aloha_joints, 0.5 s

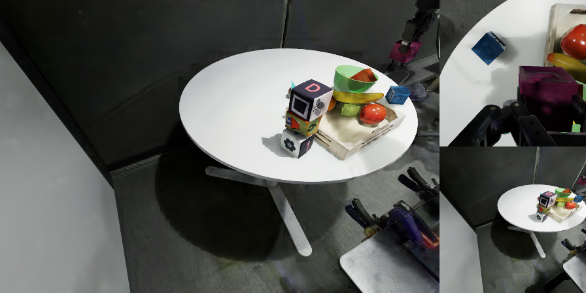R joints -19 20 -9 -109 2 130 -37, 552 -298 245, 0 -3 -100, -14 99 -3, 48. Camera 148 550 571, 65 -25 -71, -43 -90 -8
[-0.337, 0.344, -0.162, -1.904, 0.033, 2.265, -0.638, 0.55]

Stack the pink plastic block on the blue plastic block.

[-0.418, 0.659, -0.246, -1.654, 0.202, 2.283, -0.196, 0.09]
